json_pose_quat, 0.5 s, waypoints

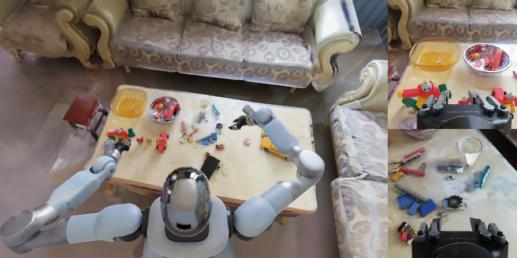R 624 -262 115, 32 42 -85, 80 -59 1, 53. L 472 347 218, 79 -7 -61, -9 -100 0, 38. Camera -114 -12 1373, 49 -1 -87, 0 -100 1
{"right": {"position": [0.624, -0.262, 0.115], "rotation": [0.120, -0.857, -0.434, -0.249], "gripper": 0.053}, "left": {"position": [0.472, 0.347, 0.218], "rotation": [0.018, 0.897, -0.041, 0.439], "gripper": 0.038}}

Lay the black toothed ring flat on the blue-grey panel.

{"done": true}
